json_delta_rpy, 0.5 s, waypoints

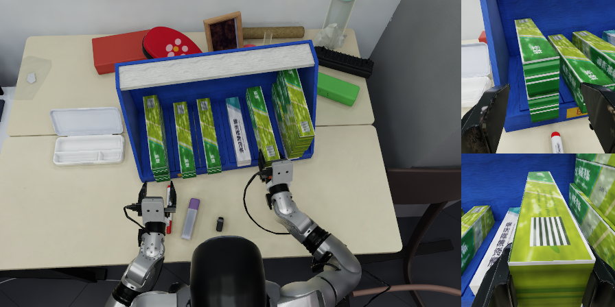R 392 -119 127, 98 18 -5, 17 -98 -5, 36. L 304 166 129, 99 0 -10, -1 -100 -7, 59. Camera -12 6 1035, 40 -3 -91, -3 -100 1

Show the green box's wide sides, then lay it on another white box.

{"right": {"position": {"x": 12.8, "y": -5.0, "z": -13.5}, "rotation": {"roll": -2.9, "pitch": 0.7, "yaw": -3.5}, "grip": 0.28}, "left": {"position": {"x": 3.9, "y": -4.1, "z": -3.8}, "rotation": {"roll": -1.7, "pitch": 0.3, "yaw": 4.4}, "grip": 0.74}}
